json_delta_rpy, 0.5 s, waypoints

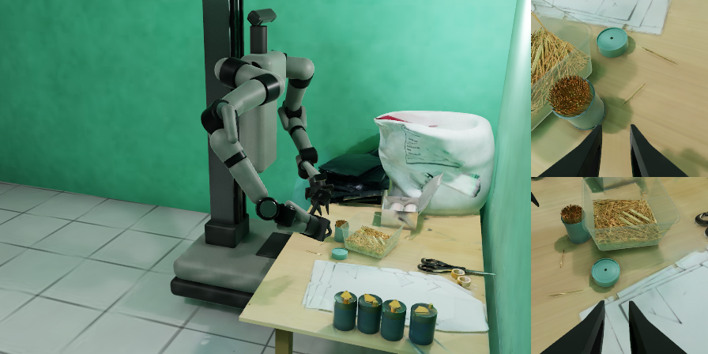R 362 -310 138, 34 79 -52, 92 -39 0, 19. L 294 -52 86, 41 -69 -59, -89 -43 -12, 22. Base. Camera 684 -1748 848, -32 88 -34, 94 34 0

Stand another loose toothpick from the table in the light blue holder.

{"right": {"position": {"x": 0.0, "y": -0.4, "z": -0.2}, "rotation": {"roll": -0.4, "pitch": 0.0, "yaw": -0.2}, "grip": 0.22}, "left": {"position": {"x": -23.5, "y": 5.1, "z": -11.0}, "rotation": {"roll": 17.4, "pitch": 9.0, "yaw": -5.0}, "grip": 0.26}, "base": {"forward": -0.1, "left": -0.2, "turn_left": 0.0}}
